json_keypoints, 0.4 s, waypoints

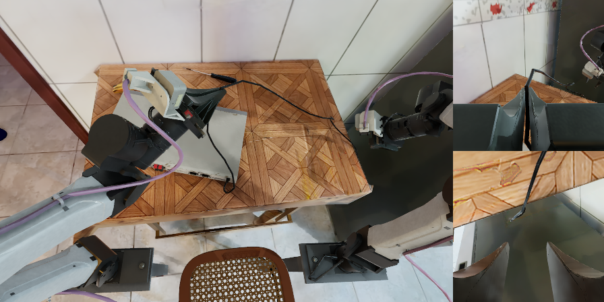R 332 -457 86, 29 24 -93, 95 -13 27, 41. L 285 44 339, 61 -72 34, -77 -64 0, 3. Camera -16 70 681, 45 -9 -89, -3 -100 9
{"right": {"points": [297.4, -486.0, 197.5, 303.1, -453.5, 78.1, 361.6, -461.4, 94.5]}, "left": {"points": [212.4, 130.5, 298.6, 276.1, 36.6, 339.3, 293.9, 51.6, 339.3]}}

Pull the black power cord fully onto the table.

{"right": {"points": [297.3, -485.9, 197.4, 303.7, -453.6, 78.2, 360.9, -461.3, 94.2]}, "left": {"points": [212.3, 130.7, 298.7, 277.3, 37.9, 339.4, 292.6, 50.7, 339.4]}}
